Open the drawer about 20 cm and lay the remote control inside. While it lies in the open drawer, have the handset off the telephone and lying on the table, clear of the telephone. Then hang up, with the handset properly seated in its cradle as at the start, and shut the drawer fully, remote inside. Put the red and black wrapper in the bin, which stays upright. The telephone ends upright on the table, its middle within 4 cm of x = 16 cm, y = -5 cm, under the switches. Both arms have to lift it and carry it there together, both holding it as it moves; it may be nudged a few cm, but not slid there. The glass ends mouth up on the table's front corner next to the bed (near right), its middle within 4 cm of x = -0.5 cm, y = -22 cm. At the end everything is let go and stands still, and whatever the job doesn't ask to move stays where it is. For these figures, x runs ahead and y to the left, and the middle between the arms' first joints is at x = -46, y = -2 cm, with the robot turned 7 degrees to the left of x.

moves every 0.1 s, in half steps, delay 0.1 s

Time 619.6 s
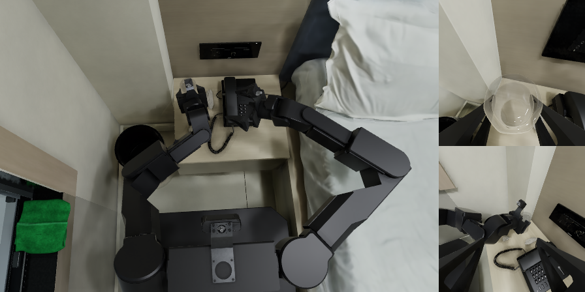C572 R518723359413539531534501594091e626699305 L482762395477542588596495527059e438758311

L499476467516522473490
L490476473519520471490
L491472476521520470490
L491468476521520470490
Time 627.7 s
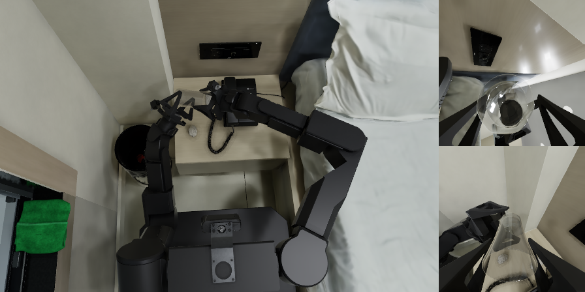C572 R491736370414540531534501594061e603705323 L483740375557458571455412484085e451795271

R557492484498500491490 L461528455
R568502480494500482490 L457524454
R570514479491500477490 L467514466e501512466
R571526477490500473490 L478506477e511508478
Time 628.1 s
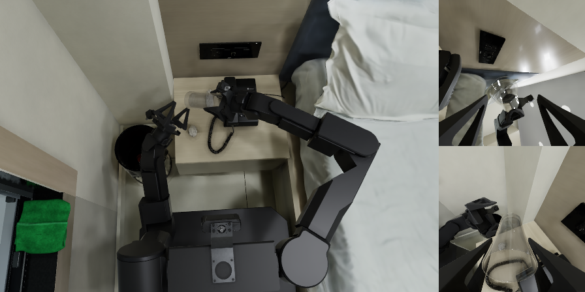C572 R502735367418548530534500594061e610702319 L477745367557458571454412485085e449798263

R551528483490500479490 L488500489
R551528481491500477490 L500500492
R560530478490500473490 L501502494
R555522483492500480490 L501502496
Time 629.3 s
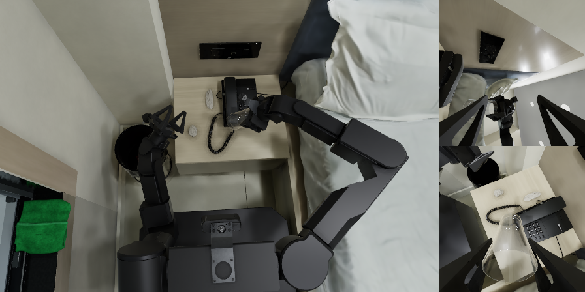C572 R534750359452586517534500594061e620693309 L475746365556458571455412484085e452799261

R553526483491500477490
R557528484491502477490
R568532480488502473490
R559526484491502477490
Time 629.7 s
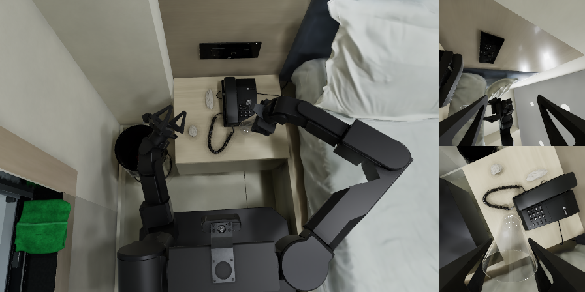C572 R544755356468594511533500594061e622691307 L475746365556458571455412484085e452799261

R558528486491504477490
R556528486491502476490
R556526486491502477490
R541518491493502486490
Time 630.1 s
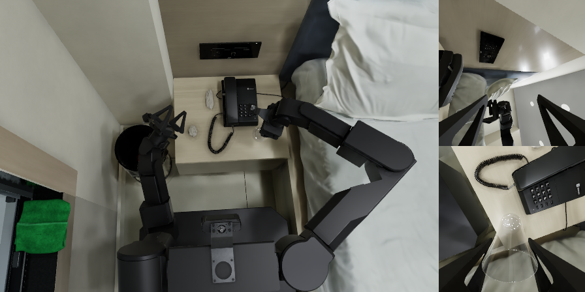C572 R554760353483598506533500594061e622690306 L475746365557458571455412484085e452799261

R536514496496502489490
R536514496496502489490
R537516492494504489490e499484496
R532514493494504489490e497482497
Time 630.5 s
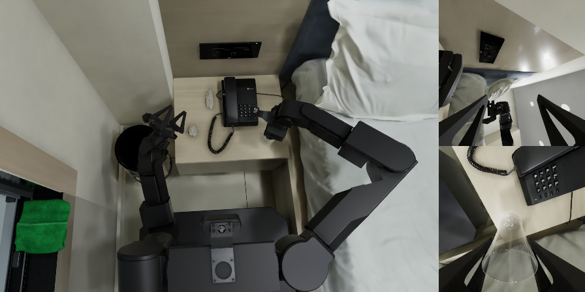C572 R559762352490599503533500595061e623690306 L475746365556458571455412484085e452799261

R528510494496502489490
R518510494495502493490
R520512494495502493490
R522512495495500493490
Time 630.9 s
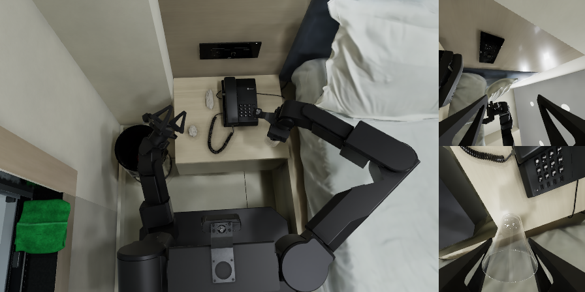C572 R562763351495600501534500594061e623688305 L475746365556458571455412484085e452799261

R522510495495502493490
R517508496497502493490
R513506497
R511504498
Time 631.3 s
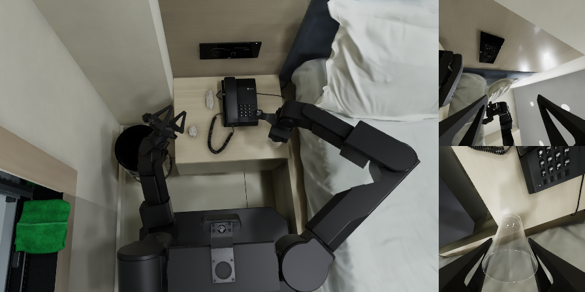C572 R564764350498600500533501594061e622688306 L475746365556458571455412484085e452799261

R509504498
R509504498
R507504497
R506502499
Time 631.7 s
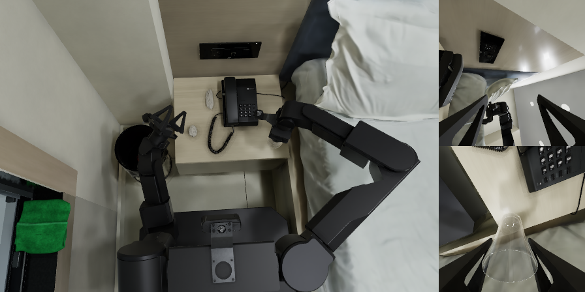C572 R565765350499600500533501594061e622688306 L475746365556458571455412484085e452799261

R504502501
hold
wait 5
R500504498
R502508498
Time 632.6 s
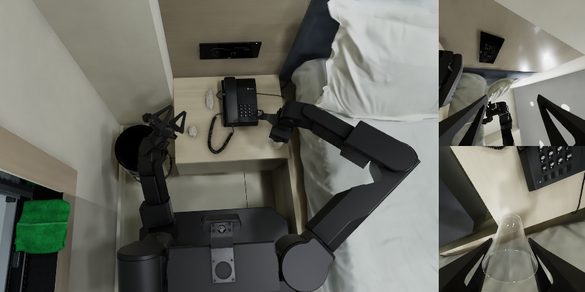C572 R565765350500600500534501594061e622688305 L475746365556458571455412484085e452799261

R504520499
R504530499
R505536497
R503538495
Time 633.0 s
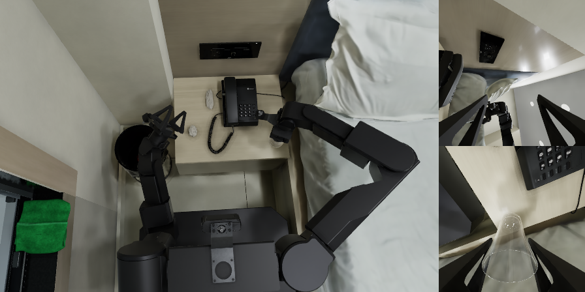C572 R566767351500600501534499594061e623689306 L475746365556458571455412484085e452799261

R501530494
R499524496
R497518495
R497516495
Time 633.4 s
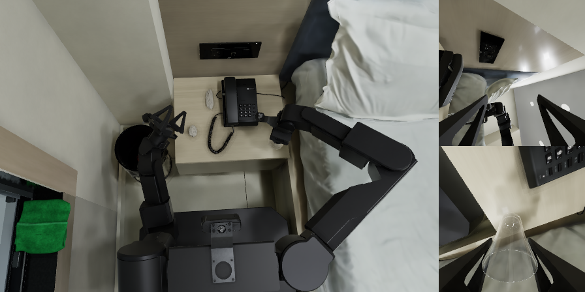C572 R567771351500600500534500594061e622691306 L475746365556458571455412484085e452799261

R495514495
R495512495
R495510495498500502530
R495508497498500502530e502514502
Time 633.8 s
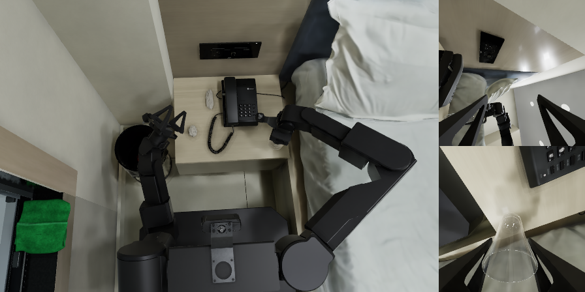C572 R567772351500600500534500594065e622691307 L475746365556458571455412484085e452799261

R497508495498500500522
R497506497
hold
hold
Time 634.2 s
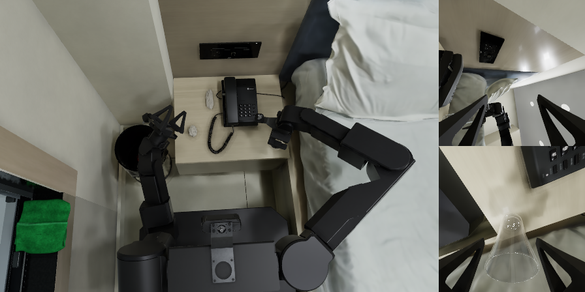C572 R567773351500600500534500594089e623693307 L475746365556458571455412484085e452799261

hold
R498492498
R498484498
R498458500
R496436499
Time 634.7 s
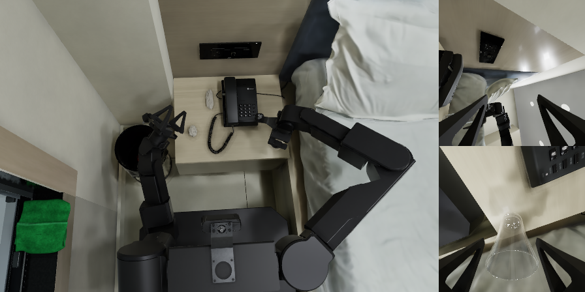C572 R567772350501600498535501594089e623692307 L475746365556458571455412484085e452799261

R480414506
R469412503
R455426500e473444502
R445440500504494501500e463444510
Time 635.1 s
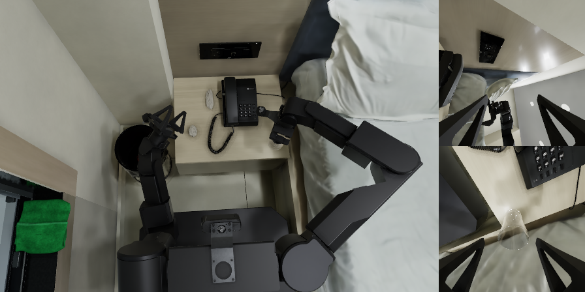C572 R565758350499600499537502593089e623686304 L475746365556458571455412484085e452799261

R454466496501492496500
R469486493
R487496493
R491498496
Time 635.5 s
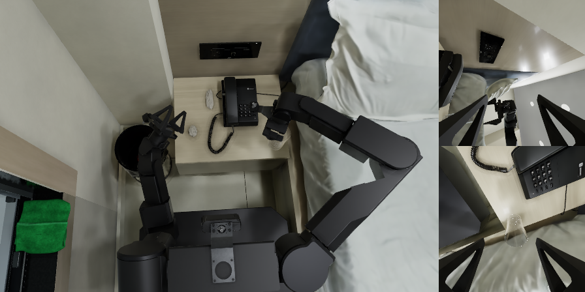C572 R558751351499600500535500593089e619680306 L475746365556458571455412484085e452799261

R491498496
R491498496
R491498496
R491498496
R493500496
hold
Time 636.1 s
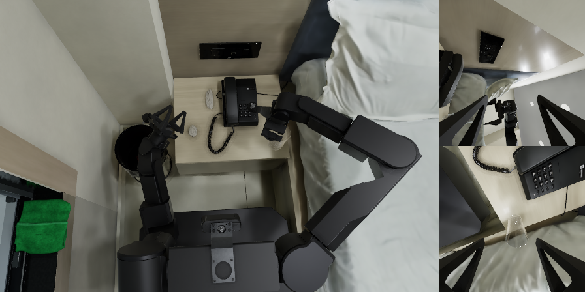C572 R557751350499600500534501594089e618679306 L475746365556458571455412484085e452799261

hold
hold
hold
hold
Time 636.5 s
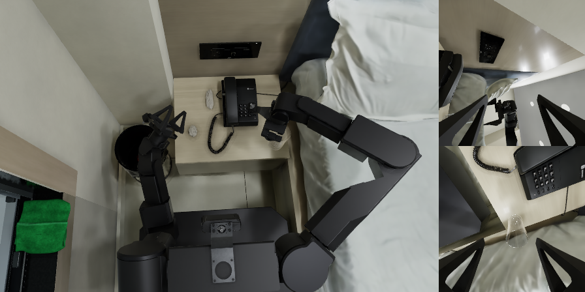C572 R557751350500600500534501594089e618679306 L475746365556458571455412484085e452799261

hold
hold
hold
hold
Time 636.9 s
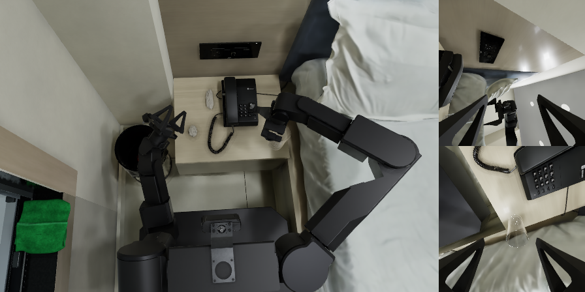C572 R557751350500600499534501594089e618679306 L475746365556458571455412484085e452799261

hold
hold
hold
hold
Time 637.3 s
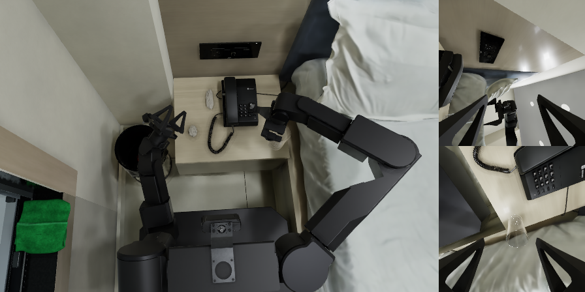C572 R557751350500600499534501594089e618679306 L475746365556458571455412484085e452799261

done
